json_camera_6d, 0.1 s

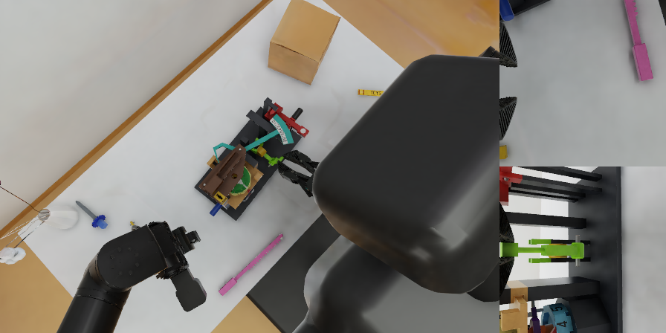R 86 -18 923, -66 -42 63, -63 76 -15, 14. L -166 197 879, -1 19 98, -87 48 -10, 31. Camera 1049, 0 -20 -98
{"right": {"position": [0.086, -0.018, 0.923], "rotation": [0.418, 0.495, 0.762, -0.629, 0.763, -0.150], "gripper": 0.014}, "left": {"position": [-0.166, 0.197, 0.879], "rotation": [0.494, 0.854, -0.163, -0.869, 0.483, -0.103], "gripper": 0.031}}

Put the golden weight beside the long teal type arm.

{"right": {"position": [0.099, -0.012, 0.898], "rotation": [0.339, 0.447, 0.828, -0.628, 0.763, -0.154], "gripper": 0.000}, "left": {"position": [-0.166, 0.197, 0.879], "rotation": [0.494, 0.854, -0.163, -0.869, 0.483, -0.102], "gripper": 0.031}}
